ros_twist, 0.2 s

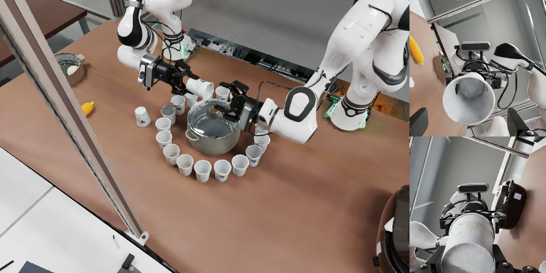R 494 -36 372, 0 100 -1, 34 -1 -94, 56. L 494 63 372, 1 -100 0, -35 0 94, 89. Camera 1142 422 1090, -51 -33 -80, -53 85 -1

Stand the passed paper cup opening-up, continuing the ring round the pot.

right_twist: {linear: {x: -0.001, y: -0.001, z: 0.001}, angular: {x: 0.00, y: 0.00, z: 0.00}}
right_gripper: {position: 0.016}
left_twist: {linear: {x: 0.006, y: -0.072, z: -0.002}, angular: {x: 0.00, y: 0.00, z: 0.00}}
left_gripper: {position: 0.090}
